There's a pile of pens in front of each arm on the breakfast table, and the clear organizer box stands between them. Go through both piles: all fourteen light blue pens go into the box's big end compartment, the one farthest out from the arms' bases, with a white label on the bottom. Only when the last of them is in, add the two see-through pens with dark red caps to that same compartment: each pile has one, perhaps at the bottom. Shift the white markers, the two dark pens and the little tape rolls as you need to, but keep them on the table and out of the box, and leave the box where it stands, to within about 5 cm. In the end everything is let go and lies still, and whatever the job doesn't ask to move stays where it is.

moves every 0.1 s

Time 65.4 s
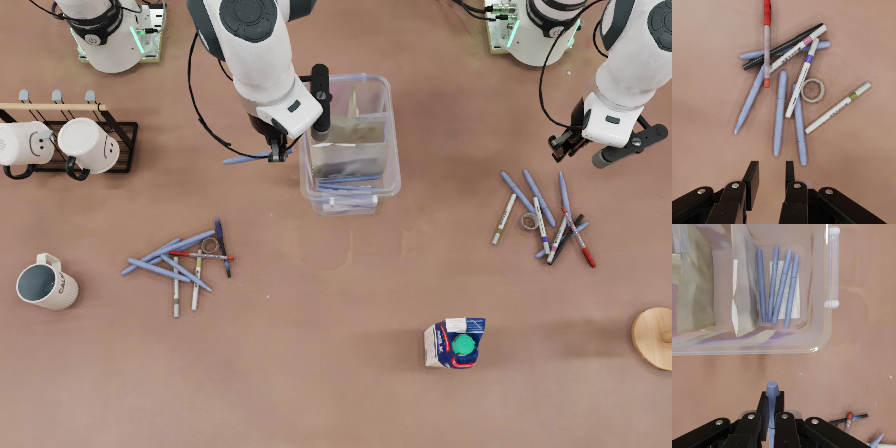C570 R473711364500600502505502400009e409612460 L610725368500600500409500458025e633596467

hold
R500500498
R500500498
R500500498
R500500498 L501501502
L501501502
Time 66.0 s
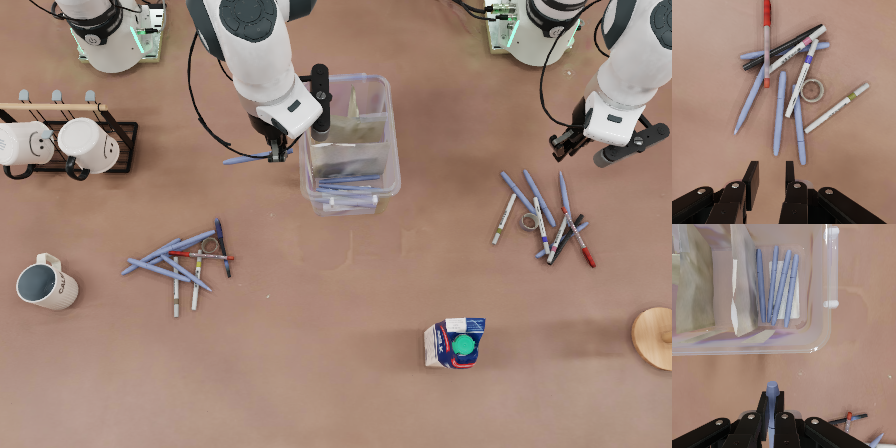C570 R473711364500600502504502400008e409612460 L610724368500600500409500458025e633596467

L501501501
hold
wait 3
R504500500 L500503501500501499500
R509500500 L500507504500502499500
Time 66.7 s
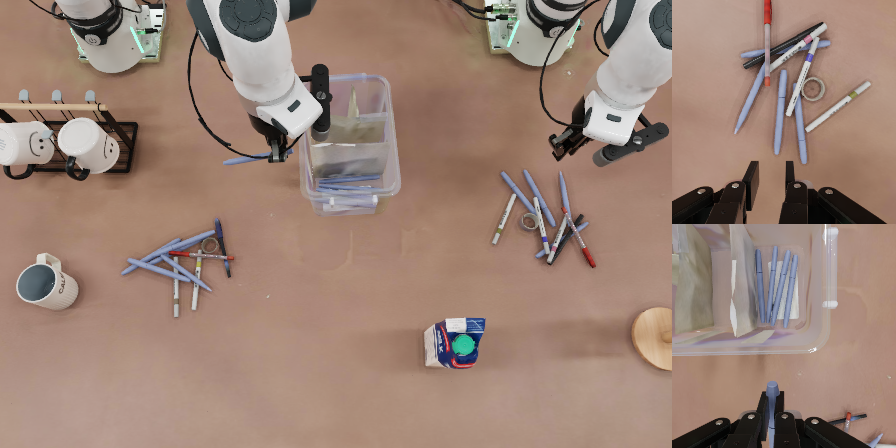C570 R473711364500600501505501400008e409612460 L610725369500600501409500458025e633596468

R529500501 L497520512500504499500
R549500501 L494533519499507500500
R570500500 L493546521499508500500
R581504498 L493555521499508500500
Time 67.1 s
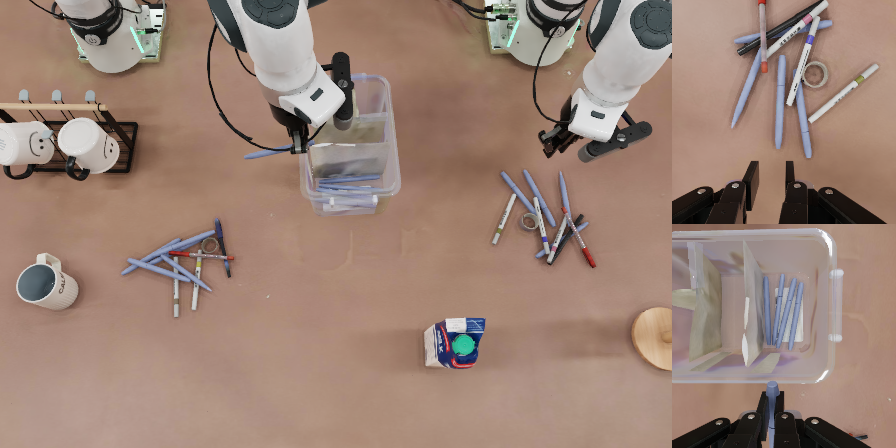C570 R486708367504600502506501400008e412615459 L608733374500600500407499463025e633596466

R583509494499502501492 L497560513500506500500
R583515492499502500492 L501563504501504499500
R567518492500502495492 L503564497501503498500
R552516492501502490492 L504564493
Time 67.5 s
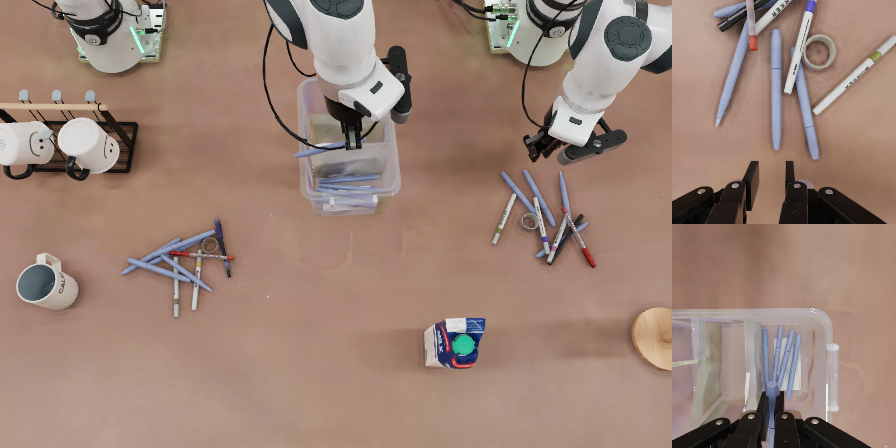C570 R508708367509600500506499400008e422625456 L607748378499600498406498466025e628596456

R530514493502502485492 L503556493
R516510493502502481492 L504546493
R505516496503501479492 L504531492
R497523502504500477492 L503518490
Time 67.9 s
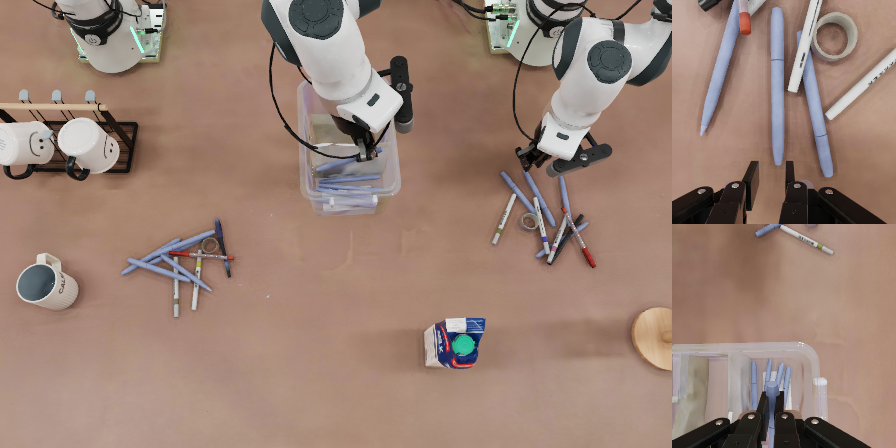C570 R515712363527596498505497400008e422626455 L608759379500600499406500467025e619599443

R492533508505500478492 L501510489
R489541511505500479492 L500506490
R488546512504500484492 L500508492
R489548509503500488492 L500511494
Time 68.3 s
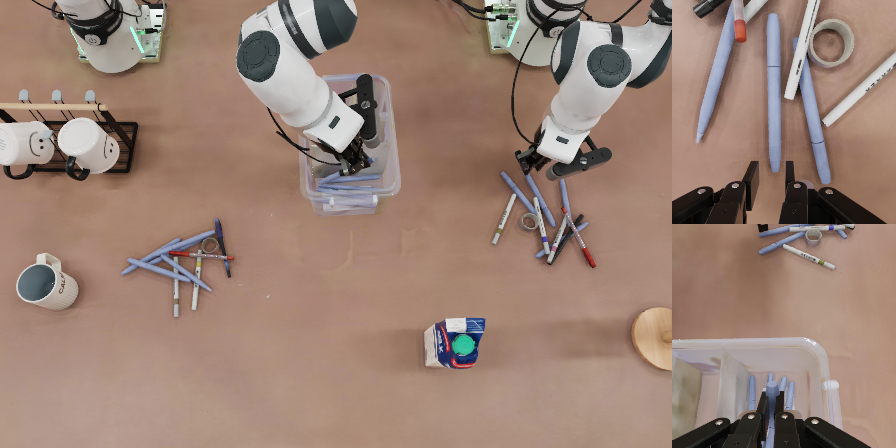C570 R511724364545589500504498400008e419622455 L607760377500600499406499467025e618599441

R491545506503500492492 L502517496
R494541503502500495492 L503520497
R497531500502500497492 L504519497
R500525498 L504516497
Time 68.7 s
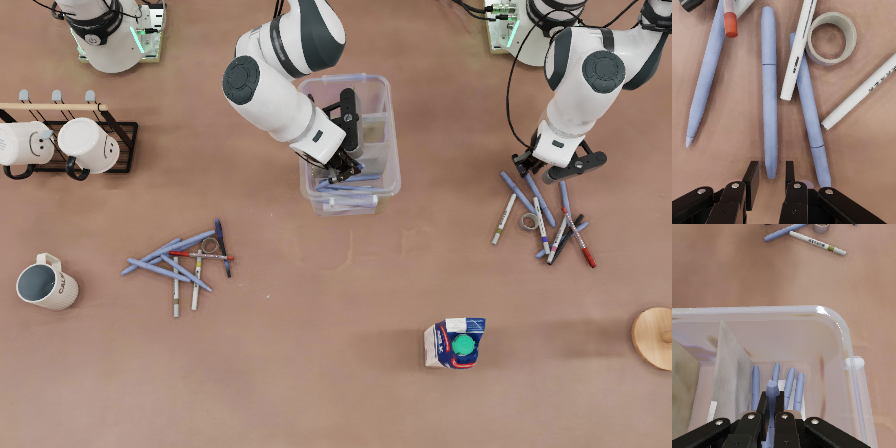C570 R508735366549587502505500400008e420623454 L607763377500600499405500467025e615601438

R503518496 L504513497
R505514495 L504509497
R506511495500501499514 L504508497
R506510494500501499513 L504507497
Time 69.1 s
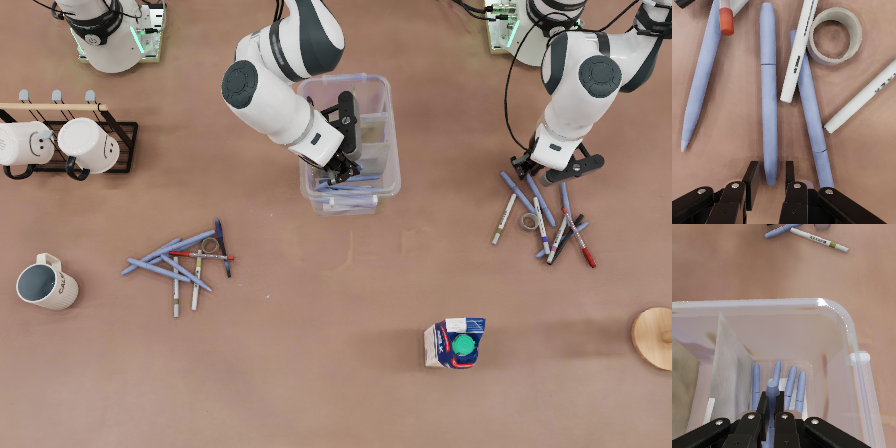C570 R508737367549587503505500400013e420624454 L607765377500600500405500468025e614602435

R505508494500500499513 L504507497
R505506494 L504507498
R505496495 L504506498
R504487498 L503506498
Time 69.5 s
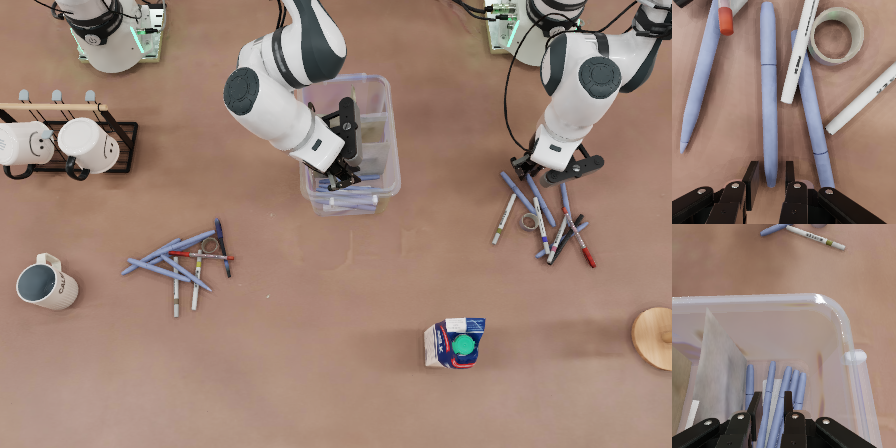C570 R508739365550587502505499400022e421625453 L607766377500600499405500468025e613602434

R500466500 L503505498501499500474
R496447501 L503504498501499500474
R474445498 L503503498501499500476
R455448497503501501500 L503502499500499500491
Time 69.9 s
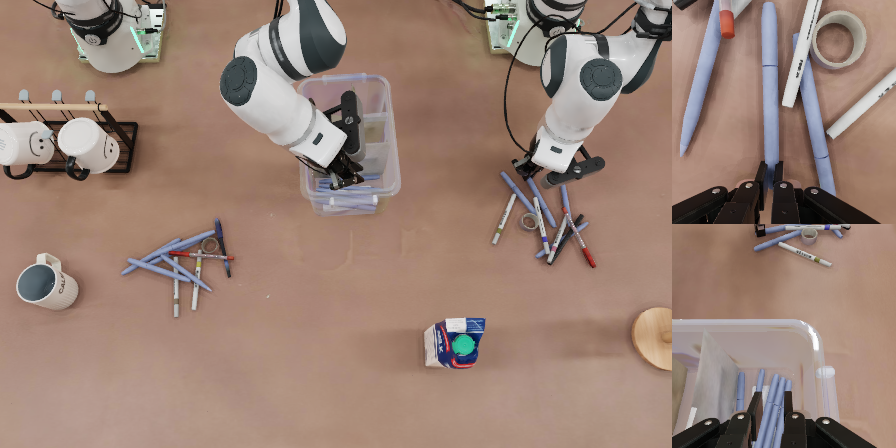C570 R508728360550586499505496400022e419623454 L607766376500600500406500467008e613602434

R429465494504503504500 L502501500501500500491
R409481492506505507500 L501501501501500500491
R399492493507507510505 L501496501
R397497495507508511505 L501490501
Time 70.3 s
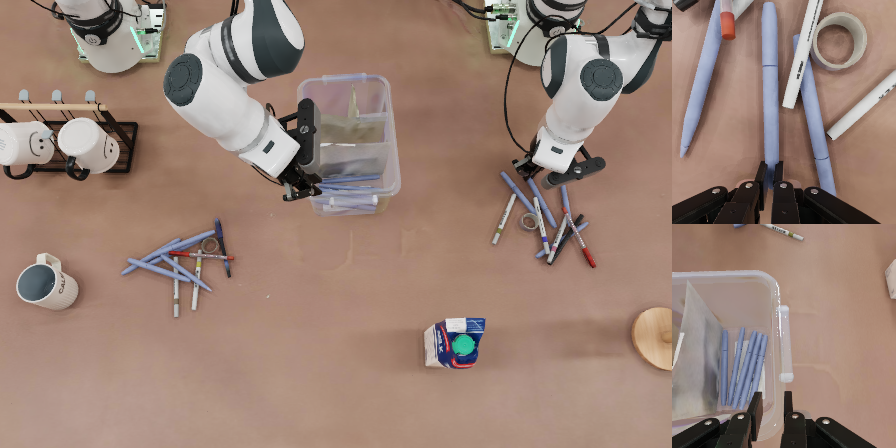C570 R485722350544590495500495400024e412616453 L607766376500600499406500467008e614602434

R400499496507509512500 L500481504505500501491
R403500497507510512500 L499471508510500503491
R405501497507511513500 L497446511514500505491
R405502496507511513500 L496424512516501506491
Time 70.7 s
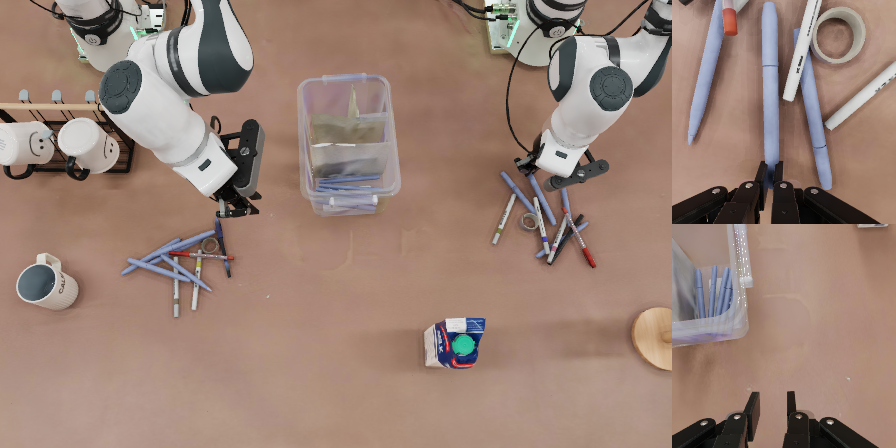C570 R456721341531595492490495401026e408613453 L606760378497599511406501467008e617600439

R405503495508511513500 L491408508511508504491
R405504494508511513500 L488400504504515502491
R404510491508511513500 L477407501498528500491e543492569
R403516488508512514500 L468418500495540499491e534497554
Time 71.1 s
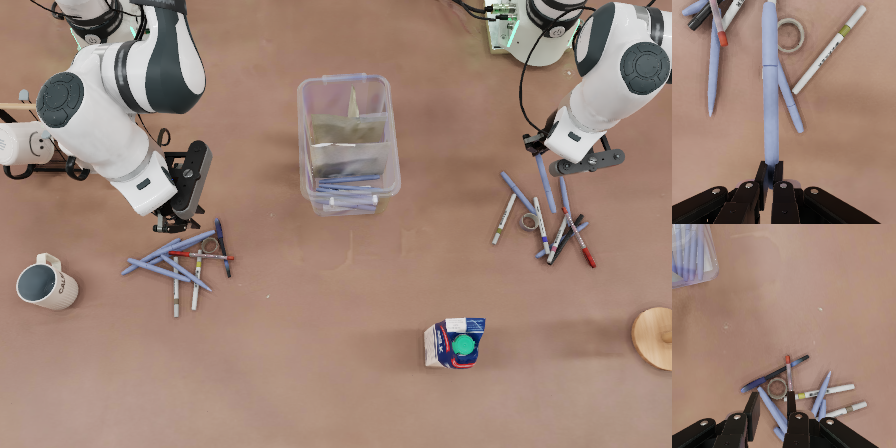C570 R430720334520598493481497402026e406612449 L601733376496599517401499485008e627596457

R401527486508512515500 L458444499494549499491
R400535485508512517500 L455466496494554499491
R413536488508509516500 L457486493495556498491
R427534491508507515500 L458496490495557497491
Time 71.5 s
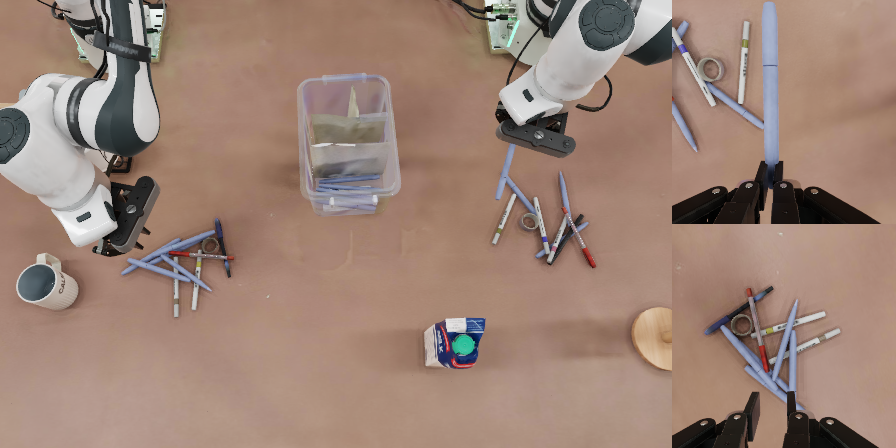C570 R403727327509600495470498405026e407616441 L584722376500599510408496540008e630596463

R452525497507504511500 L458500486495557498491
R472515502505502508500 L457502482494557499491
R486508507504500506500 L457503481494557500491
R494503509504500504500 L456503480494556501491
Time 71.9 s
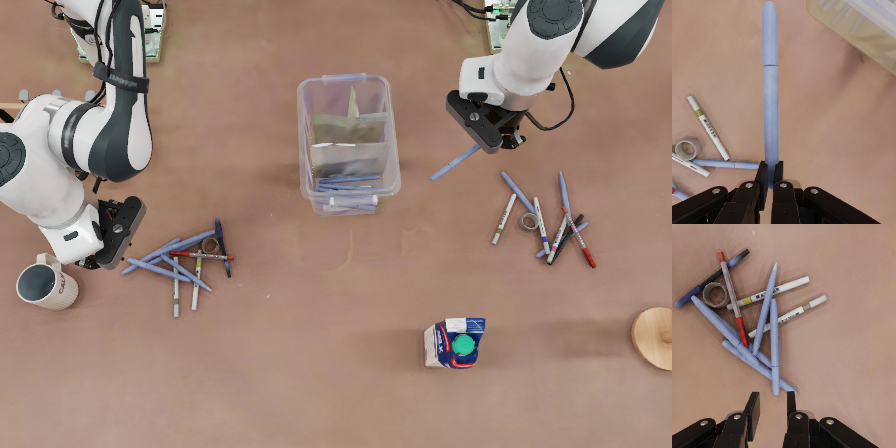C570 R395732324502600497467498406026e410620436 L569722373501600504447497585008e626596458

R495501511504500503500 L460502482496550501491
R494501511504500502500 L464501484497545501491
R492501512504500502500 L476500488498530500491
R492501510503501502500 L485500491499518500491
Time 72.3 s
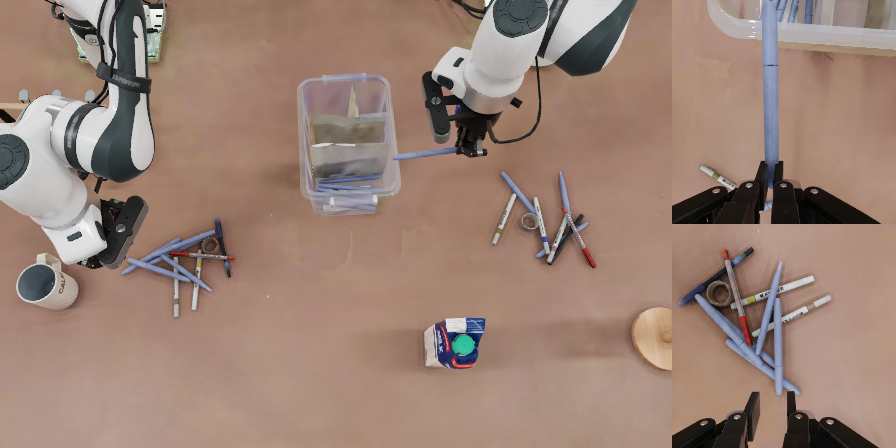C570 R395733325501600499468499405026e410621436 L559722370500600500488500599008e620596454

R493500508502501502500 L494500494500508500491
R495500505 L498499496500503500491
R497501504 L499499497
R499501503 L500499497
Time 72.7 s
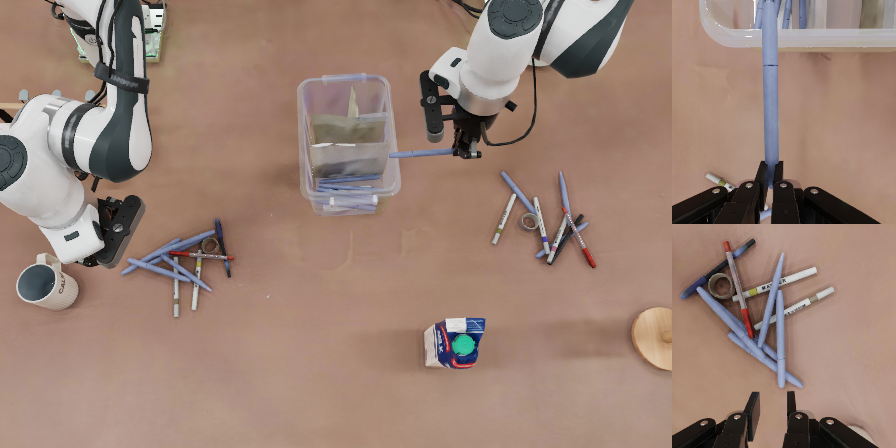C570 R393733326500600500468500405026e410620436 L558722369501600500493500600008e619596453

R501501502 L500499497
R501500501 L500499497
L500499498
hold
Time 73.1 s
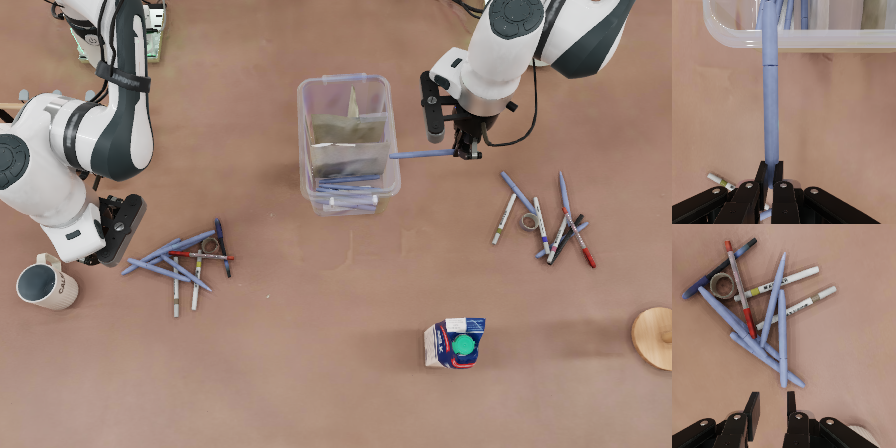C570 R394733327500600501467501405026e410620436 L558722368500600499493501600008e619596453

hold
hold
hold
R501500499500500501494 L497500500
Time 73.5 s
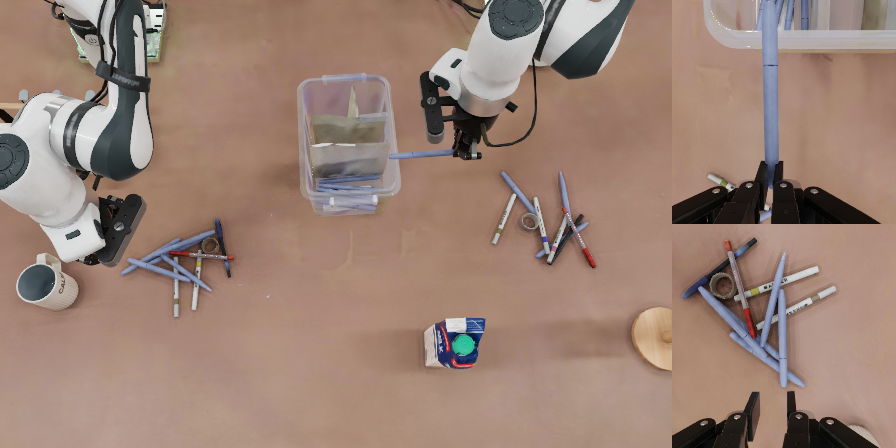C570 R394733327500600501467501405026e411621436 L558722368500600499493501600008e619597453

R503500498501500503494 L494500500501500498491
R510500494503500510494 L479500499501500494491
R518500490506500516500 L466500499501500490491
R526505485508500523500 L451501497501499484491
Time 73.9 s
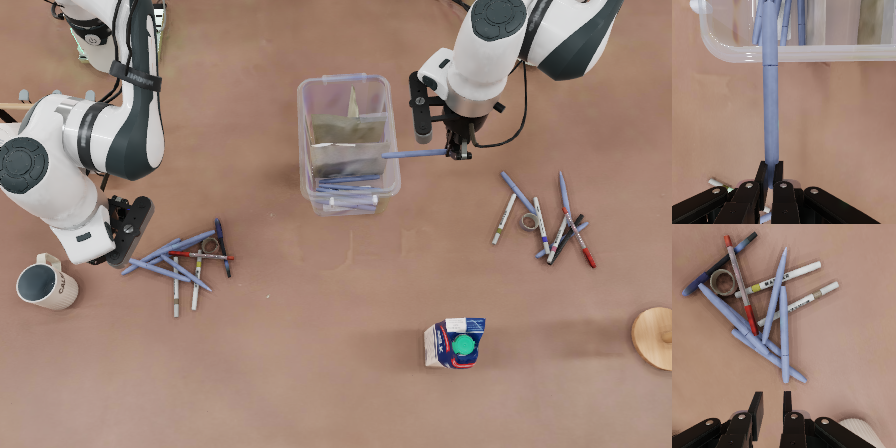C570 R396731327491600504467501406020e413624436 L552721369504600501495499600008e614598451

R530511481509500528500 L442502495501498479491
R528528478510500529500 L440503491500498475491
R523542477510500529500 L440504486499498473491
R513553478508500522500 L442505483498498473491
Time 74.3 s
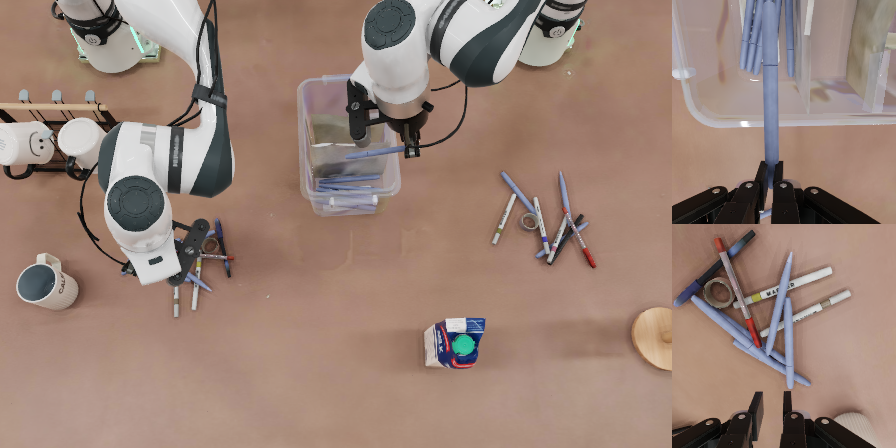C570 R406737324466593513466500406020e423639431 L534721371524597505495496600008e596604443

R505558480506500516500 L444504481498498473491
R499552485504500509500 L455507481497498476491
R499542489503500503500 L465509481496498479491
R503525492 L480519482496498485491
